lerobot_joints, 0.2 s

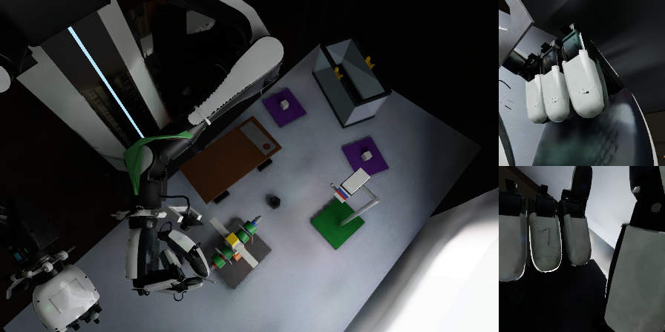R joints -62 -23 27 72 47 -120, 326 -344 129, 0 10 -99, -100 4 1, 44, tips 39 102 69, 40 34 75, 23 74 8, 39 72 -5, 53 72 -17. L joints 15 -106 59 100 51 49, 470 -105 236, 66 25 -71, 43 -90 8, 1, tips 32 -87 67, 31 -58 69, 19 -74 9, 32 -73 -5, 47 -73 -20. Camera 541 -50 857, -27 23 -93, 65 76 0
{"right_j1.pos": -61.7, "right_j2.pos": -23.4, "right_j3.pos": 26.5, "right_j4.pos": 71.7, "right_j5.pos": 47.3, "right_j6.pos": -120.2, "right_grip.pos": 47, "right_thumb_x.pos": 38.9, "right_thumb_y.pos": 102.1, "right_thumb_z.pos": 68.7, "right_index_x.pos": 39.8, "right_index_y.pos": 33.6, "right_index_z.pos": 74.8, "right_middle_x.pos": 23.4, "right_middle_y.pos": 73.8, "right_middle_z.pos": 8.2, "right_ring_x.pos": 38.6, "right_ring_y.pos": 71.8, "right_ring_z.pos": -4.9, "right_little_x.pos": 52.8, "right_little_y.pos": 72.4, "right_little_z.pos": -16.7, "left_j1.pos": 15.2, "left_j2.pos": -106.5, "left_j3.pos": 59.0, "left_j4.pos": 100.5, "left_j5.pos": 50.6, "left_j6.pos": 48.8, "left_grip.pos": 1, "left_thumb_x.pos": 31.7, "left_thumb_y.pos": -86.8, "left_thumb_z.pos": 67.1, "left_index_x.pos": 30.5, "left_index_y.pos": -58.3, "left_index_z.pos": 68.7, "left_middle_x.pos": 19.5, "left_middle_y.pos": -73.8, "left_middle_z.pos": 8.8, "left_ring_x.pos": 32.0, "left_ring_y.pos": -72.8, "left_ring_z.pos": -4.8, "left_little_x.pos": 47.3, "left_little_y.pos": -72.7, "left_little_z.pos": -19.9}

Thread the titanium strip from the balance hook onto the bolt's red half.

{"right_j1.pos": -61.7, "right_j2.pos": -23.4, "right_j3.pos": 26.5, "right_j4.pos": 71.7, "right_j5.pos": 47.3, "right_j6.pos": -120.2, "right_grip.pos": 53, "right_thumb_x.pos": 38.9, "right_thumb_y.pos": 101.8, "right_thumb_z.pos": 68.7, "right_index_x.pos": 39.8, "right_index_y.pos": 34.2, "right_index_z.pos": 74.7, "right_middle_x.pos": 23.4, "right_middle_y.pos": 73.8, "right_middle_z.pos": 8.2, "right_ring_x.pos": 38.6, "right_ring_y.pos": 71.8, "right_ring_z.pos": -4.9, "right_little_x.pos": 52.8, "right_little_y.pos": 72.4, "right_little_z.pos": -16.7, "left_j1.pos": 16.6, "left_j2.pos": -107.4, "left_j3.pos": 60.6, "left_j4.pos": 100.1, "left_j5.pos": 45.0, "left_j6.pos": 45.3, "left_grip.pos": 0, "left_thumb_x.pos": 31.7, "left_thumb_y.pos": -86.9, "left_thumb_z.pos": 67.2, "left_index_x.pos": 30.5, "left_index_y.pos": -58.3, "left_index_z.pos": 68.7, "left_middle_x.pos": 19.4, "left_middle_y.pos": -73.8, "left_middle_z.pos": 8.8, "left_ring_x.pos": 32.0, "left_ring_y.pos": -72.8, "left_ring_z.pos": -4.7, "left_little_x.pos": 47.3, "left_little_y.pos": -72.7, "left_little_z.pos": -19.9}
